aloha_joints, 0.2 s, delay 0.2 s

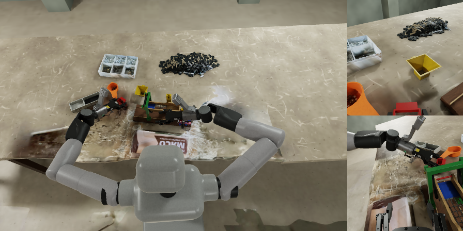R joints 107 53 -118 -110 100 6 24, 404 39 171, 15 93 -34, 94 -25 -25, 63. L joints -66 64 81 -75 -70 10 -29, 605 299 39, 68 -55 -49, -63 -78 0, 57. Camera -122 -22 1145, 48 -1 -88, -5 -100 -1
[-1.148, 1.122, 1.417, -1.303, -1.214, 0.167, -0.508, 0.81, 1.863, 0.933, -2.065, -1.921, 1.739, 0.110, 0.415, 0.90]

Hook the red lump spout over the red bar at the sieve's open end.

[-1.148, 1.120, 1.417, -1.300, -1.214, 0.167, -0.510, 0.68, 1.863, 0.933, -2.065, -1.921, 1.739, 0.110, 0.415, 0.90]
